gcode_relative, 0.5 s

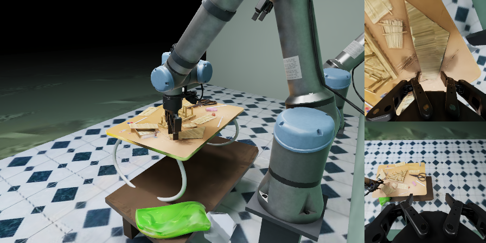R 369 -358 441, 48 2 -88, 1 -100 -2, 88. L 477 162 14, -2 3 -100, -83 56 3, 60. Camera -67 852 441, 54 -75 -39, -81 -58 0

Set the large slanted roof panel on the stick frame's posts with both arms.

T2 G91 G1 X0.1 Y-0.2 Z-3.1 A0.0 B0.0 C0.0 S59.2
